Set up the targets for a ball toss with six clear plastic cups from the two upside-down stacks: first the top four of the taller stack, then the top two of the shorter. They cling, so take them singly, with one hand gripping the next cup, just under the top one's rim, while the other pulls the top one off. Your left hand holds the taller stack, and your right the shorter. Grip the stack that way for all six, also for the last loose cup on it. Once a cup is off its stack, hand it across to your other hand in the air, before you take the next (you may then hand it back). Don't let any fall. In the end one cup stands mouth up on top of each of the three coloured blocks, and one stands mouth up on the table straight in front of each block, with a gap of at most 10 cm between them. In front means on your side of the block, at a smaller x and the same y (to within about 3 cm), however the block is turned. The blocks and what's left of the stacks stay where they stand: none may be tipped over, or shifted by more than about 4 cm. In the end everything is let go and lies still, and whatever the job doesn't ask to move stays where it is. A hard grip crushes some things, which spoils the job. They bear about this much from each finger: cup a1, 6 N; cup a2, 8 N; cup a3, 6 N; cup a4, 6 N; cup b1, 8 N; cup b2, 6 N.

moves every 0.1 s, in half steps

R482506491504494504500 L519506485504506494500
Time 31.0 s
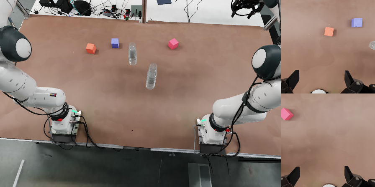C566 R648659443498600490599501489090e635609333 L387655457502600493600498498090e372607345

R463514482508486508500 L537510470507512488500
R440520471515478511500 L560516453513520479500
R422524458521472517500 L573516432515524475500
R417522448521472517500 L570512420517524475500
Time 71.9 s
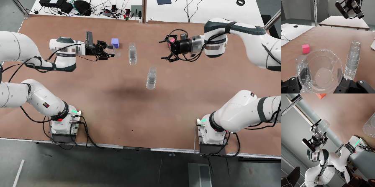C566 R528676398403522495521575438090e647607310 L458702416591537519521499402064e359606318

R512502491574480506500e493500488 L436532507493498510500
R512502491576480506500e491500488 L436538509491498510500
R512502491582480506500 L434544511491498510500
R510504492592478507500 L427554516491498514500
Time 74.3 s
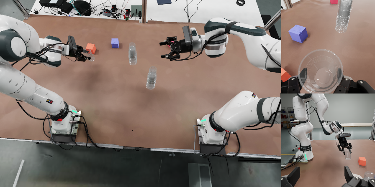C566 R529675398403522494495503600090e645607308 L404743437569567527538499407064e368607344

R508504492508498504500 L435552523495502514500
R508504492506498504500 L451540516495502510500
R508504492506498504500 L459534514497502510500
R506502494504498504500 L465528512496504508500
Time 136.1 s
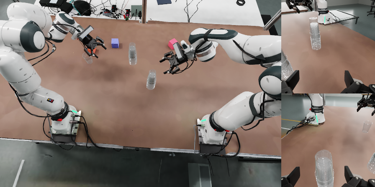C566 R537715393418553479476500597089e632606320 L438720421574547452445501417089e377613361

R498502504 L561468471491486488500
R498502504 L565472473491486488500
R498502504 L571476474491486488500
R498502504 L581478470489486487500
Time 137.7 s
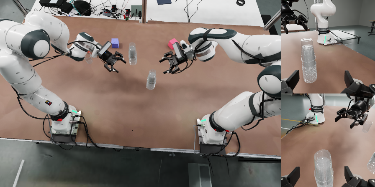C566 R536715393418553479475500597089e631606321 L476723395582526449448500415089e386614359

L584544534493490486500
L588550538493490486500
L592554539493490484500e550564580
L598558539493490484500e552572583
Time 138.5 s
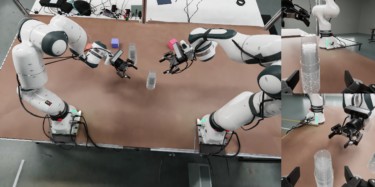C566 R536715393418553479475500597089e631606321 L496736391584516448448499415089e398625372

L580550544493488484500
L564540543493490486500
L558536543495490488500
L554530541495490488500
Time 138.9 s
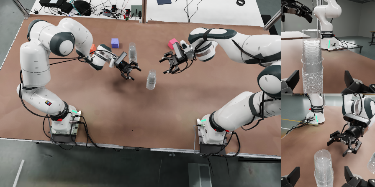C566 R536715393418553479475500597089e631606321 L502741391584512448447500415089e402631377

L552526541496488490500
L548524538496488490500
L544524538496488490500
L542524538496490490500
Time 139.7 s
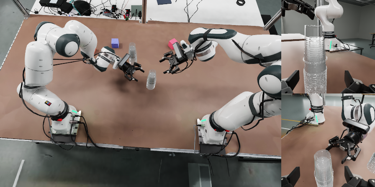C566 R536715393418553479476500597089e631606321 L508744391585509448448500415089e405637380

L528514539496488492500
L526512539498488492500
L524510539498490492500
L524510539498490494500
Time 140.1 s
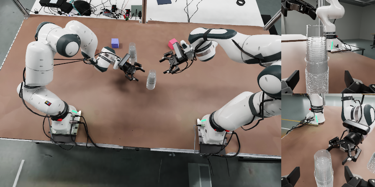C566 R536715393418553479476500597089e631606321 L509744393586508449449500414089e405638381

L520512531496492494500
L513510521498494496500
L505506512
L500502504
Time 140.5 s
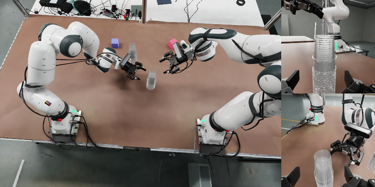C566 R536715393418553479476500597089e631606321 L512746396588505452452500412089e407641383

L496496500
L496494500
L496494498
L496494496
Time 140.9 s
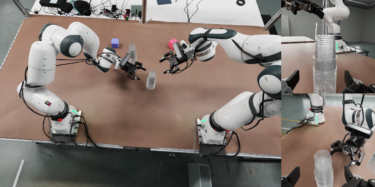C566 R536715393418553479476500597089e631606321 L512747396588505452452500412089e407641383

L498494496
L498494496
L498494498
L496494498
L496494498
L496496498
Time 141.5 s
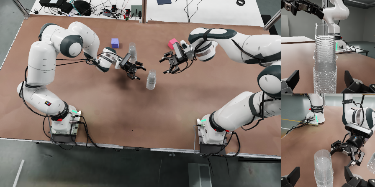C566 R536715393418553479475500597089e631606321 L512746396588505452452501412089e407641383

L496498496
L496500496
L496502496
hold
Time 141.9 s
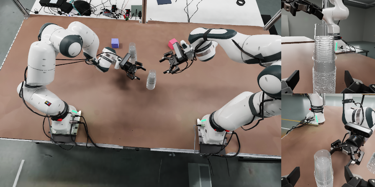C566 R536715393418553479475500597089e631606321 L511746396588505452452501412089e407640382

hold
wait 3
R482508491 L520502491
R465514482 L537504482
R447526479 L555506471
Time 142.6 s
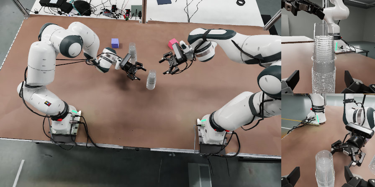C566 R535715391418553478474500597089e630606321 L513746395588506452452500412089e408640382

R437532483 L564506465
R437540489 L563506469
R444542497 L555506479
R450542503 L545506488
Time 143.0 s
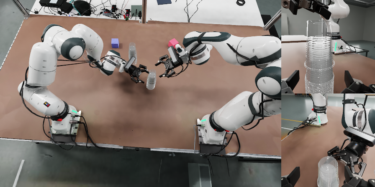C566 R529718387418553477473500596089e628606322 L520746389587507452452500412089e411640379

R454536510 L540508494
R457530514 L536508498
R457528516 L534510498
R457526516 L534512498
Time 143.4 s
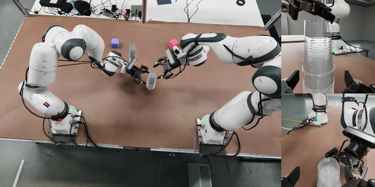C566 R526720386418553477473501596089e626607324 L523746387587507452452500412089e412640378

R457528514 L534512498
R459528514 L536514498
R463526514 L532514500e522526505
R469522516 L528514503e520526505
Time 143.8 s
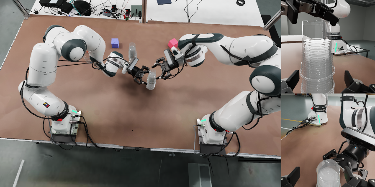C566 R524722386418553477473501596089e624607325 L525745386588507452452500412089e413640378

R473518517 L522516505
R475516517 L518516509
R475516517 L515516511
R475516517 L515516511
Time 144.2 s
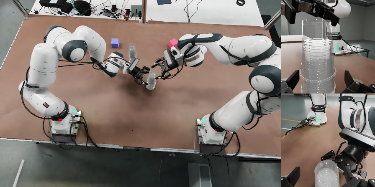C566 R523722386418553478474500597089e623607326 L526745386588507452452501412089e414641377

R479516513 L514514509
R484514509 L510512505
R492508506 L508506502
R498502504
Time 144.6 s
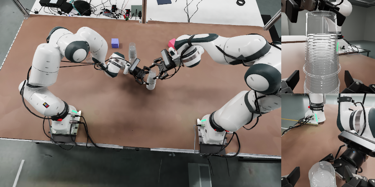C566 R520725387418554479475501597089e621608328 L528748387588506452452500412089e415644379

R502496504 L500494498
R504494502 L498492498
R506494500 L496494498
R506494498 L496494498
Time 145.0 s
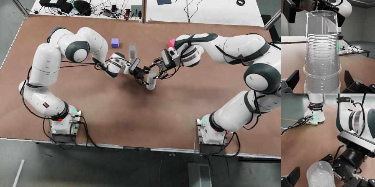C566 R520725388418554479475500597089e620608328 L528748387588505452452501412089e415644379

R504494496 L496494498
R504494496 L496496498
R502494494 L496496498
R502494494 L496496498
R502494494 L496496498
R504494494 L496496498
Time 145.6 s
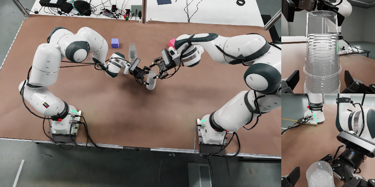C566 R520724388418554479476500597089e620608328 L528748387588505452452500412089e415644379

R504496494 L496496498
R504498494 L496496498
R504500494 L496496498
R502502496 L496498498
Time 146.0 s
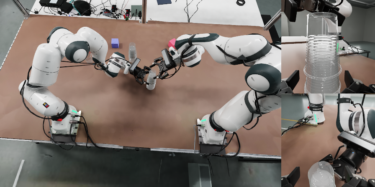C566 R520724388418553479476500597089e621608327 L528747387588505452452500412089e415644379

L496500498
L496500498
hold
hold
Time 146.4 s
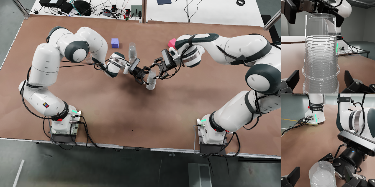C566 R520724388418553479476500597089e621608327 L528747386588505452452500412089e415643378

hold
R500500500
R500498498
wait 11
R502502500 L502502498
R500502500500500500464 L502502498500500500477
R500502500502500500464 L502500498500500500477
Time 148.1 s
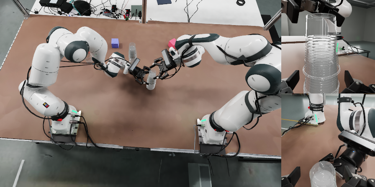C566 R521724387418553479475500597080e621608327 L528747387588506452452500412081e415643378

R500500500502500500466 L502500498500500500477
R500500500502500500482 L502500498500500500494
hold
hold
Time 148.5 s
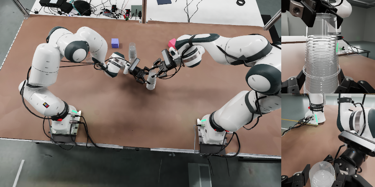C566 R521724387418553479475500597054e621608327 L528747386588506452452500412066e415643378

hold
hold
hold
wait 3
L500496500
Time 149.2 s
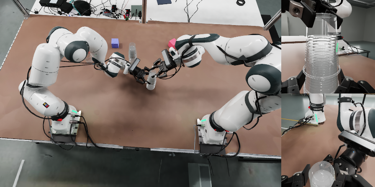C566 R521724387418553479475500597054e621608327 L528747386588506452452500412066e415643378

L500492500
L500490500
L500486500500500498500
L498488500
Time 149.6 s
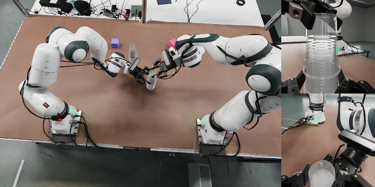C566 R521724387418554479475499597054e621608327 L528746386588506452452501412066e415643378

L498490500
L496492500
L496494498
L496494498
L496494498
L498494500
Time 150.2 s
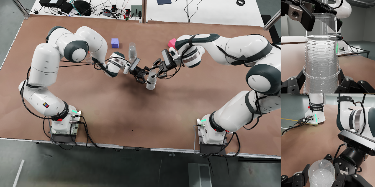C566 R521724387418553480475499597054e621608327 L528746386588506452452501412066e415642378

L498496500
L498496500
hold
hold
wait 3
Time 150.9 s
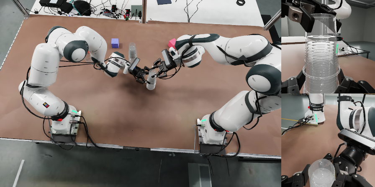C566 R521724387418553480475499597054e621608327 L527745386588505452452500412066e414642378

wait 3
R500504502
R500506502
R500510502498500500500
R498512502
R498516502
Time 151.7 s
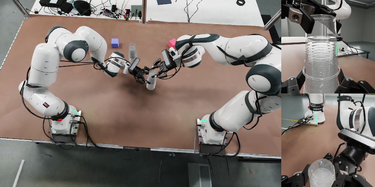C566 R521724387418553480476499597054e621608327 L527745386588505452452500412066e414642378

R498518502498498498500
R498520504
R498522504
R498522504
R498522504
R498522504
R496522504
R496520504
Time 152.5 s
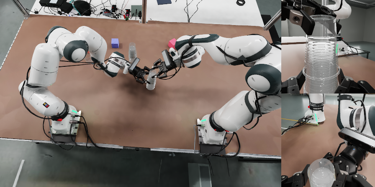C566 R521725387418554480476500597054e621608327 L527745386588505452452500412066e414642378

R496518504
R496514504 L504498502
R498510504 L504496502
R500508504 L506492502
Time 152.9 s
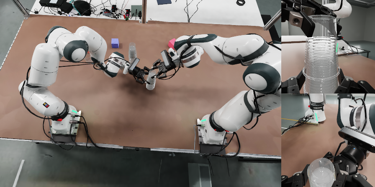C566 R520726387418554479475500597054e620608328 L527746386588506452452500412066e414642378

R502504504 L506492500
R502504502 L506492500
R504504502 L506492500
R504502502 L506492500
R504502502 L506492500
R504502502 L506492500
R504504502 L506494500
R504504502 L506494500
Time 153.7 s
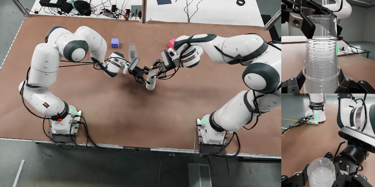C566 R520726387418553478475500597054e619609329 L527746386588506452452500412066e414642378

R504504502 L504496500
R506506502 L504496500
R506506502 L504498500
R506506500
R506506500
R506508500
R506508500
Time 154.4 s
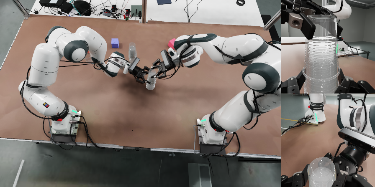C566 R520726388418553478475500597054e619609329 L528745386588505452452501412066e414642378

R506508500
R506508500
R506502500
R506496500
R508496500 L500504500
R508498500 L500508500
R508498500 L500510500
R508498500 L500514500
R506498498 L500514498
R506498498 L498514498
R506498498 L498514498
R506498498 L498514498
R506498498 L498514498
R506498498 L498514498
R506498498 L498514498
R506498498 L498514498
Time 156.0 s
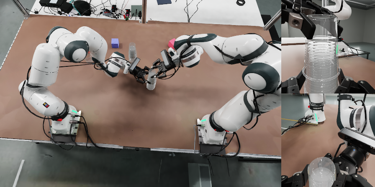C566 R520726388418553478475500597054e619609329 L528745386588504452452500412067e415643378

R506496498 L498514500
R506496498 L496512500
R506494500 L496510500
R506494500 L494510502
R506494500 L494510502
R506494500 L494510502
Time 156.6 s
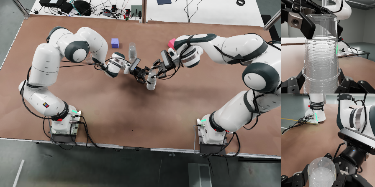C566 R520727387418554478475500597054e619609329 L529746386588504452452500412066e415643378

R504492500 L494510502
R504492500 L494508502
R504492500 L494508502
R502490500 L494506502
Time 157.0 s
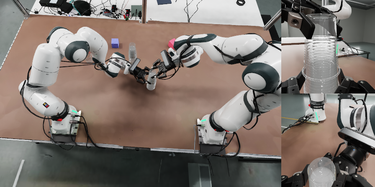C566 R520727388419554478474500597054e619609329 L528746386588504452452501412066e415643379

R502490500 L494506502
R502490498 L494506502
R500490498 L494506502
R500492498 L494504500
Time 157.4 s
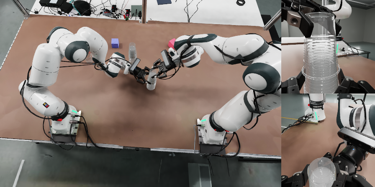C566 R521727388419555479475500597054e620608328 L528746386588504452452501412066e415643379

R498492498 L494504500
R498492498 L494504500
R496492496 L494504500
R496494496 L494504500
R498494496 L494504500
R498494496 L494504498
R498496496 L496504498
R496496498 L496504498
R496496498 L498502498
R496496498
R496498498
hold
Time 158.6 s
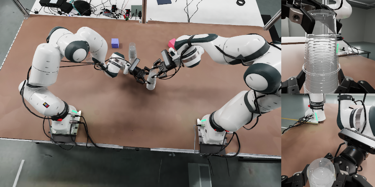C566 R521726387419554479475501597054e620608328 L528747386588505453452500412066e415643379

hold
hold
R500506504 L502494498
R502514504 L502494498
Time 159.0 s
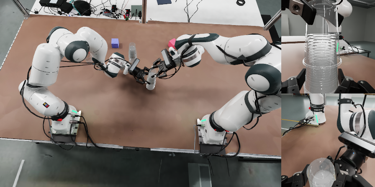C566 R520724387418553478475500597054e621608327 L527748386588506453453500412067e415643379

R504516502 L502494498
R504516504 L502494498
R504516504 L502494498
R502516504 L502496498
R502514504 L502496498
